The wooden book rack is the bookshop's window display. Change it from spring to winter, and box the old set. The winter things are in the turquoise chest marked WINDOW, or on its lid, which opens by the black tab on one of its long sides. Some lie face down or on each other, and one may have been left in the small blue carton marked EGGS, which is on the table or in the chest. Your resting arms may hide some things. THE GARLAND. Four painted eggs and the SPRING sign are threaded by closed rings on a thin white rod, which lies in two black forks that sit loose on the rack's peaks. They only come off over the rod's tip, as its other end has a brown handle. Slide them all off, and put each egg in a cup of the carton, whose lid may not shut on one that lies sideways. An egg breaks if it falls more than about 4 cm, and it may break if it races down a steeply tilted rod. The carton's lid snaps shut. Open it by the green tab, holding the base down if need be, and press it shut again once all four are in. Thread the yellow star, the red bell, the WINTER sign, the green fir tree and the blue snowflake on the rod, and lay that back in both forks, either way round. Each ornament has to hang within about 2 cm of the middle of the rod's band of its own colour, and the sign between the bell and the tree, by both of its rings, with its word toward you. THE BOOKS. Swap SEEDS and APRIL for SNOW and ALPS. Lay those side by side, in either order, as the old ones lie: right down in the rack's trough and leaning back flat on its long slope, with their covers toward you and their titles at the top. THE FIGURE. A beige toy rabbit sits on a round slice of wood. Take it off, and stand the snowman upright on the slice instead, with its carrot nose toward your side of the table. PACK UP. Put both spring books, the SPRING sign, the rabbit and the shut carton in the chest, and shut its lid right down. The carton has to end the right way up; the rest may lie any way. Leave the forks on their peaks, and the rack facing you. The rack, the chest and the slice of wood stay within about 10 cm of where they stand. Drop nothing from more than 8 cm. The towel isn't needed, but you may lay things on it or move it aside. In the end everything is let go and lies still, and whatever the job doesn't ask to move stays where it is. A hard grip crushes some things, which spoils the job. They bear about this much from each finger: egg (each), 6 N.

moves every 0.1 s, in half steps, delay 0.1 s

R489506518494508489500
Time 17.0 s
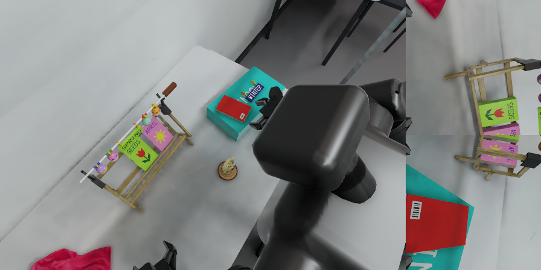C564 R551709376423557528534500594107e646651300 L456709245448557564577499564106e561651180

R477510537491516477500
R460496547491516477500e471548586
R458496548491516477500e457552596
R467496539494508482500
R470490527498506491500
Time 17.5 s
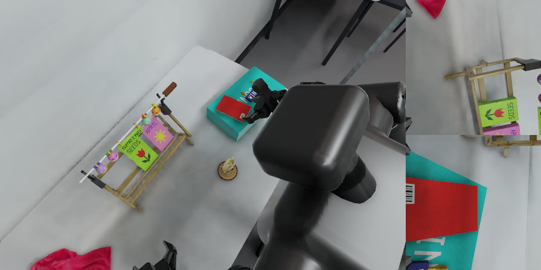C564 R547713385441575530547501588107e640659313 L456709245448557564577499564106e561651180

R485494516
R489494506
hold
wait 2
R497518502
R494538505
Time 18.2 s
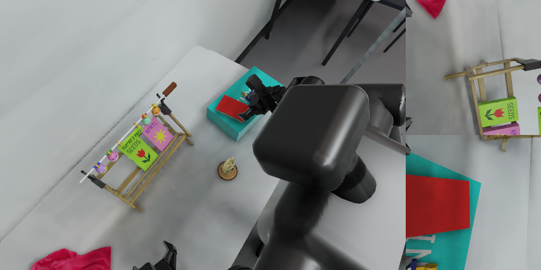C564 R544713388444577532549500587107e635663318 L456709245448557564577499564106e561651180

R494552505
R491550504
R492538503
R495526504e505498516
R498514504500500500476e507494517
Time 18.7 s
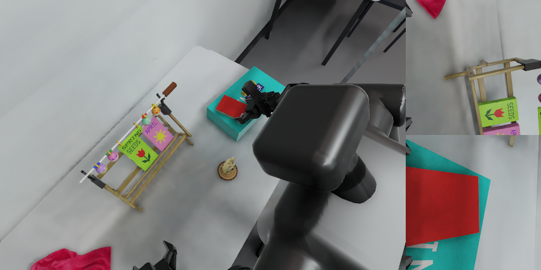C564 R542723389444577532549500587107e633664319 L456709245448557564577499564106e561651180

R501506502500500500476
R500502497500500500483
R502502499500500500493
R502502499499500498492
R500502497499500498492
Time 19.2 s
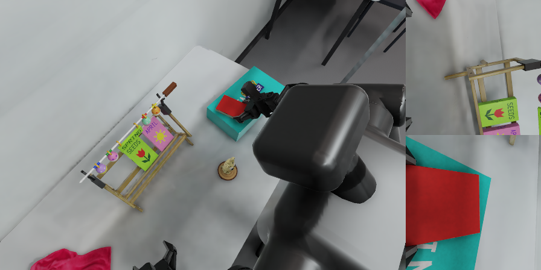C564 R542724389444576532549500587091e634664321 L456709245448557564577499564106e561651180

hold
hold
hold
R500478500 L515496527508506491500
R500454500 L526492553515512484500
R490418497497498510490 L540482588525520477500e451504471
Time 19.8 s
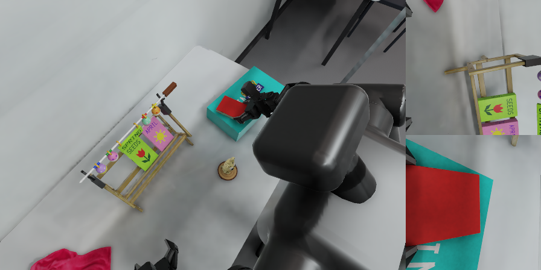C564 R542722388445578530549500587091e634664321 L458709248452557567578493562106e560652180

R483396487493496515490 L551478609532526469500e435510469
R469394465482492526490 L556480613531532467500
R454398447472488536490 L554478614532530469500
R447430435465486543490e499502488 L551478616533528468500
R441456427461484548490e505496484 L551478616533526468500e434544529
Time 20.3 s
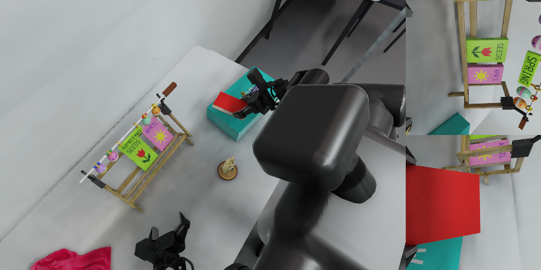C564 R534699377427568510538528588091e633665319 L473704275486543589582454535106e547658179

R451486420456482545490 L551476616533526468500e433544534
R446492416457482546490 L553480612532528469500
R443498413456484548490 L553476615533528468500
R442502408453482547490e488508497 L552474618535528467500
R442502411454482546490e481512511 L548474616533526468500
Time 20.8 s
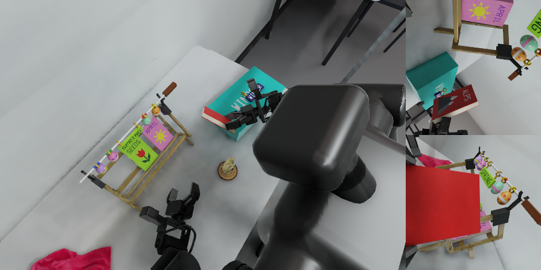C564 R519695354406526477502570571091e631666314 L488699304519513597567426497106e533669191

R443504413456480545490 L547476612532526469500e442532583
R447502422461482541490 L540478595528522474500e444522569
R451498437467486537490 L533486575521518482500
R465496459477492527490e471514524 L522488553515512487500
R475496473486494518490e488506534 L513490538510508490500
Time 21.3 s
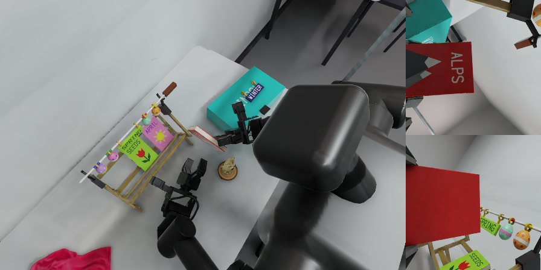C564 R507695335410481461464584541091e622670314 L499694326537484591544416467106e522675209

R491502487495496506490 L504494519505504496500e476500508
R495498496 L500496507e481498494
R498494504
R498496504
R498494504
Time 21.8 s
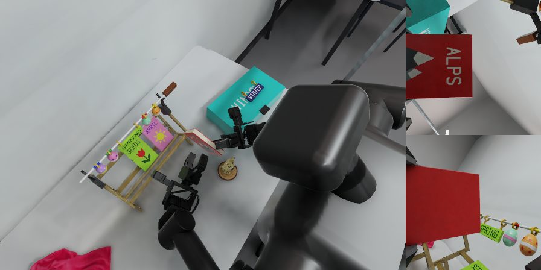C564 R505696332412475460460584536091e620671318 L500693330539479590541416463106e519676212

R498494504
R498496504
R500496503
hold
hold
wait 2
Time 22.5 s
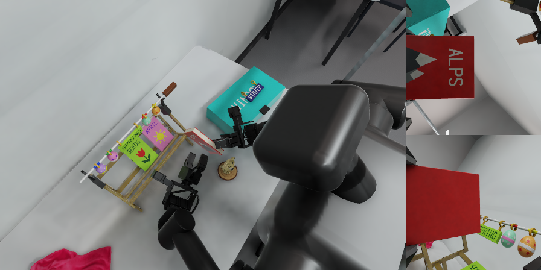C564 R505695332412474461459584536091e620671318 L500693330539480590541416463106e519676213

L509496518
L514490537
L519484546
L519486546e480500520
L516490535e473498510
L511496522
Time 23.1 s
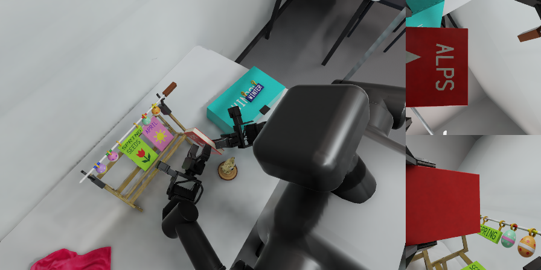C564 R505695332412474461459584536091e620671318 L503691339538479590541416464106e518676217

L506498511500502500474
L503498508500500500474
L502498503500500500481e482498493
L501498502500500500491e484496492
L503500500500502500491
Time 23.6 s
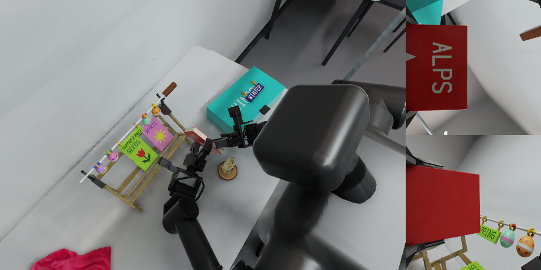C564 R505695332412474461459584536091e620671318 L504690341538480590541416464091e515676217

L503500500500500500491
hold
hold
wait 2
R499502498500498500516
R502502499500498500516
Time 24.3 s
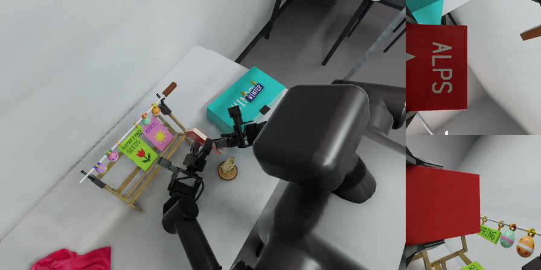C564 R505695332412474461459584536092e621671318 L504691341539480590541416464091e514676217

R519508509500500500512
R539514519e533484531 Le478496491
R548520524e539482536 L478494491e464492484
R549524519 L459492481
R536516516 L420498472493492508490
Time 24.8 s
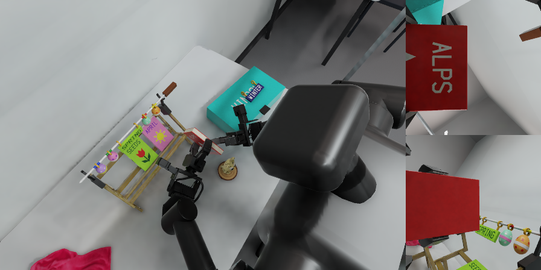C564 R512697335412473460458583536106e625669323 L502690340539480590540416464091e510675215

R525512514 L393506469487486512490
R529510533518494494500 L375512465482480516490
R538510554533486491500 L371512463479478518490
R550508585551478488488 L373518462473472525490
R558510599561472485488 L372524465467466529490
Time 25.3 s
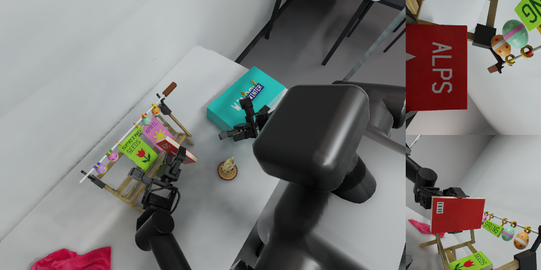C564 R521700343415485450459579546105e630664332 L475694332526500597556418485091e502672208

R562508611565472484483 L388528466462462533490
R559510608564472485490 L401532466459460535490
R561512607564472485487 L416532470461460534490
R561510609564472485491 L424532474461462534490
R562510608564472485487 L432530478461462534490
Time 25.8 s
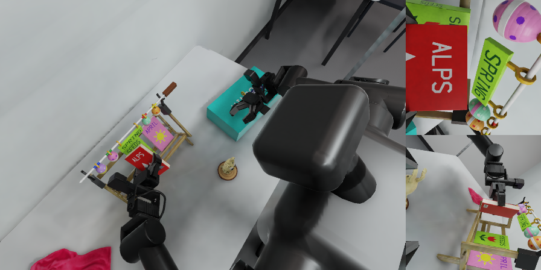C564 R537704369432531434452549572082e634650355 L446704323483539591574445537091e500670203

R562510608563474484491 L435530483461460534490e519516533
R564510607563474484487 L441530487462462533490e517518547
R565510606563472484491 L440526489462462533490
R564510604561472485487 L440532492470470527490
R563510605561474485491 L443538500479478518490
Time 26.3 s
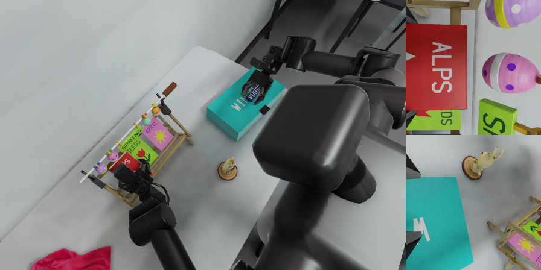C564 R553707396456574450436512576063e636636368 L427714316440555557564490577091e503673211

R555508591552478486495 L444544502490488510490
R547506574543482488500 L451544511
R534506552528488491492 L457540512
R524502532518492494492 L465532521
R511500519510496497495 L480522520e473490520
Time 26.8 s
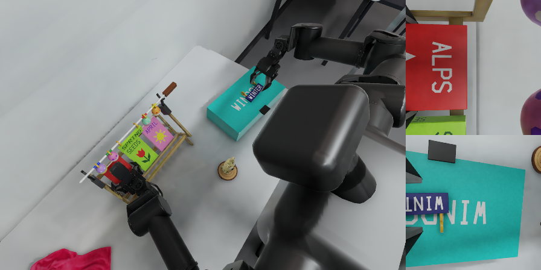C564 R565709414470593477424491564053e637627372 L415727316432556548558500581091e500673221

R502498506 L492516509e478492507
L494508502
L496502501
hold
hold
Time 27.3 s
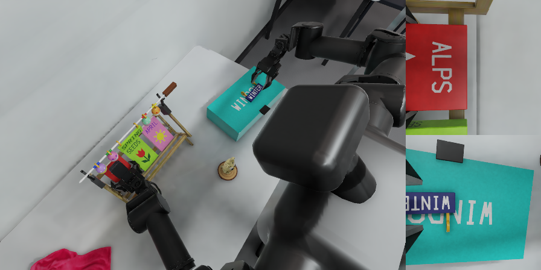C564 R566709416471594479423490563050e637626372 L414729318432555549558500581091e497672223

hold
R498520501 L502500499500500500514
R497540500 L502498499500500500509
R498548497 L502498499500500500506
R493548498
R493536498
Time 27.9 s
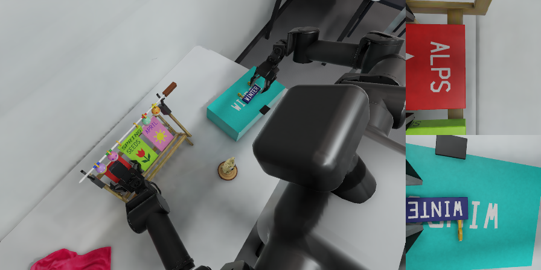C564 R566717415472594480423490563050e635629373 L413729318432555549558500581100e496671223

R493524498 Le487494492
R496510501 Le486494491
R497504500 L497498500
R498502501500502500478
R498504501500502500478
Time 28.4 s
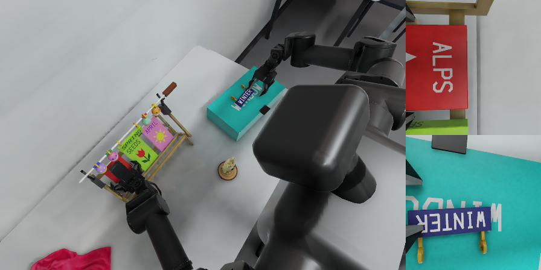C564 R565721415472594480423490563046e633632373 L414729318432555549558500581099e495671222

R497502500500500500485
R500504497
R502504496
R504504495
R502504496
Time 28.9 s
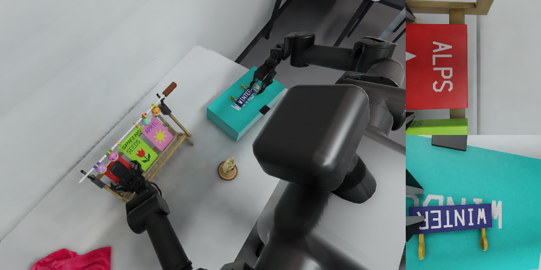C564 R564721416471594480423489563028e633632373 L414729318432555549558500581099e495671222

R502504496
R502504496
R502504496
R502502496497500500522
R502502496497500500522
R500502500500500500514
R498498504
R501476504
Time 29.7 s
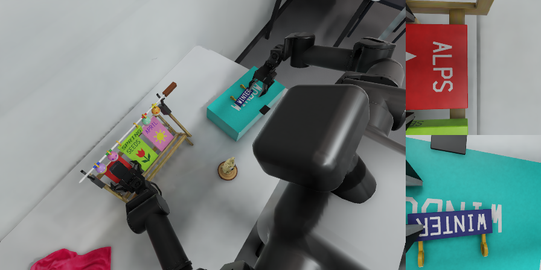C564 R565722415472594479423491563048e633632373 L414729318432555549558500581099e495671222

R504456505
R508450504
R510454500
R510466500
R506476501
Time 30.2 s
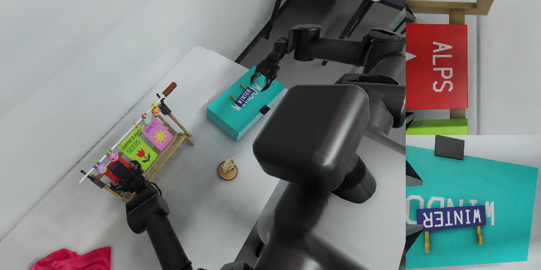C564 R565712416471593479423490563049e636626373 L414729318432555549558500581099e495671222

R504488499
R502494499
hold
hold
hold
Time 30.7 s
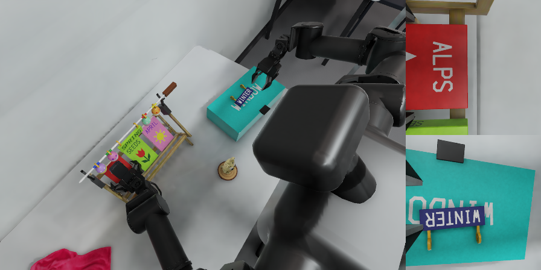C564 R566710416471594479423490563049e637625373 L414729318432555549558500581099e495671222

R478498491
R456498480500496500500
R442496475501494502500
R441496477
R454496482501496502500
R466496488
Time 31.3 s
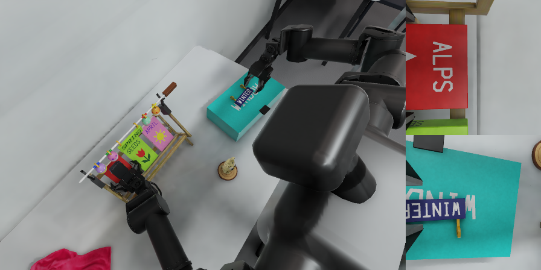C564 R556710410472594479422491562049e634626375 L414729318432555549558500581099e495671222

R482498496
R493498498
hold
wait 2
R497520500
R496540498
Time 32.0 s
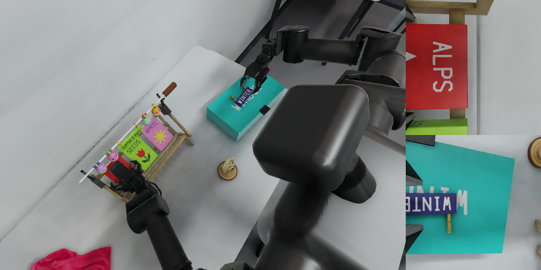C564 R553710409472594479421490561049e633627375 L414729318432555549558500581099e495671222

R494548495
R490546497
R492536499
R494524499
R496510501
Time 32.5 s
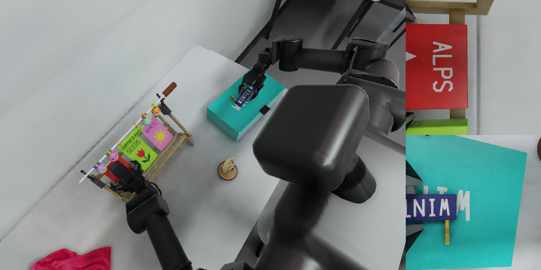C564 R552721408473594479421491561049e630634374 L414729318432555549558500581099e495671222

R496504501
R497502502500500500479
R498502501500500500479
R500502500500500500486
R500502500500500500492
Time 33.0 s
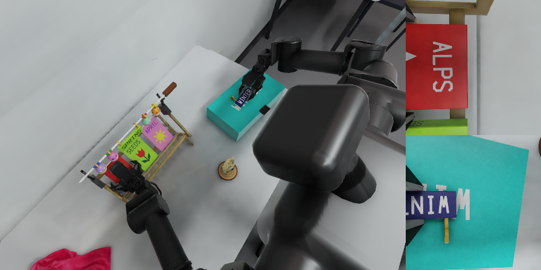C564 R551722408472594479421491561036e629635374 L414729318432555549558500581099e495671221

R500502500500500500492
R500502500500500500492
R500476500 L510484493
R500452500 L521466485
R481442471 L539456489
R467448438 L552452496
R449470404498494501490 L554428502512500506500
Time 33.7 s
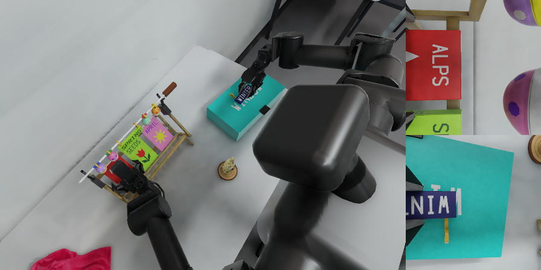C564 R549713405472594479422491562036e631631375 L419722316432555548558500582099e497671216

R441490392500494500490 L549410499524498512500
R433498383498492501490 L551408478525502514500
R428494382498490504490 L553410461524508512500
R429494383500490503490 L553442424508520504500
R428494382500488503490 L556474397490530497500
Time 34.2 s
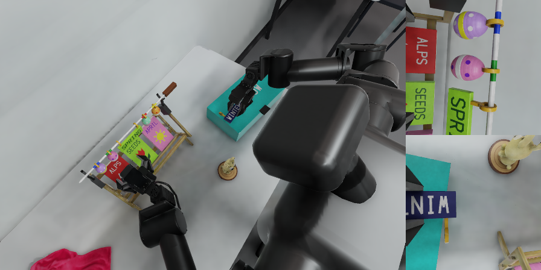C564 R534712378474594478419491558036e628637372 L431698312430538561562490578099e503669200

R427494380498484504490 L547496378480532497500e501418363
R428494382498484504490 L546508377478532494500e499402374
R429508386500484503490 L543518374477526492500
R430520385498482501490 L542516375478524494500
R443556403498486501490 L547514376481516494500
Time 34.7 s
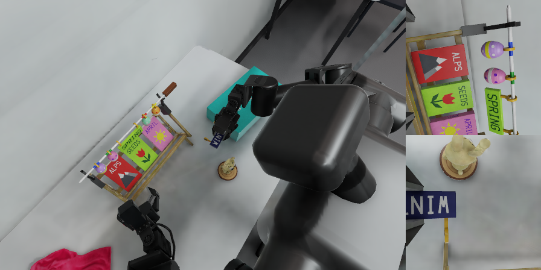C564 R517713349476594475412490547036e614653367 L443696284450549571580496560099e504647169

R453582423498490501490e447554452 L548514373484506495500
R473594450499494498490 L551516378488498494500e587424443
R482590466499496498490 L548514380492490496500e615444457
R493582488 L537508398498486497500
R498574494 L530508416498486497500
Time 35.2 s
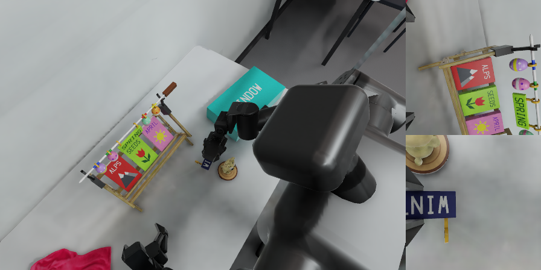C564 R509734334478594473409490540036e603664358 L452696256451556567581499559099e518625154

R500554500 L522504442499490498500
R500536500 L516502461499494498500
R498516501 L509502481
R498504501 L504502492
hold
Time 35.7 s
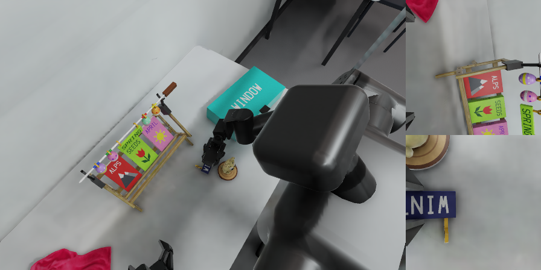C564 R509744334479594473409491540036e601666356 L456697245448557564577499564099e529620151

hold
R498498501500500503514
R500498503498500501513
R504474505500500500510
R506450505
